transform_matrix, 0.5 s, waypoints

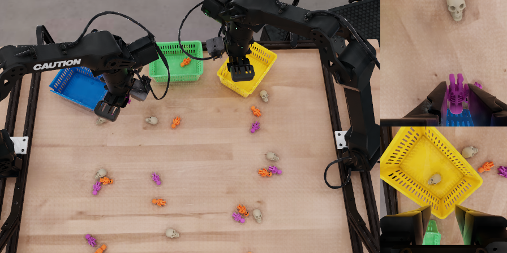R 254 -144 93, -8 6 -100, -99 -11 7, 37. L 165 151 83, -1 0 -100, -92 39 1, 13. Camera -271 -28 1006, 36 0 -93, -2 -100 -1
right matrix: 0.109 -0.991 -0.079 0.254 -0.992 -0.113 0.056 -0.144 -0.064 0.072 -0.995 0.093; gripper: 0.037
left matrix: -0.390 -0.921 -0.005 0.165 -0.921 0.390 0.001 0.151 0.001 0.005 -1.000 0.083; gripper: 0.013

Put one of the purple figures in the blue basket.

right matrix: 0.109 -0.991 -0.079 0.254 -0.992 -0.113 0.056 -0.144 -0.065 0.072 -0.995 0.093; gripper: 0.038
left matrix: -0.391 -0.921 0.004 0.214 -0.920 0.391 0.011 0.246 -0.012 0.001 -1.000 0.076; gripper: 0.000
